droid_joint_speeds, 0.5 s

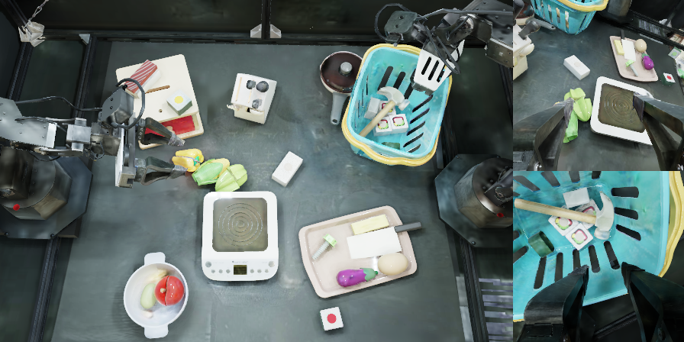R joints -50 -21 37 -5 66 -20, 211 -317 160, 15 2 -99, 87 -47 13, 30. L joints 5 -38 71 7 -12 -26, 21 155 181, 5 -93 -38, -93 -18 32, 60. Camera -287 18 895, 37 0 -93, 2 -100 1

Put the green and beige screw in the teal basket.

[1.12, 0.00, -0.04, -0.01, 0.16, 0.32, 0.51, 0.00, 0.00, 0.00, 0.00, 0.00, 0.00, 0.00]
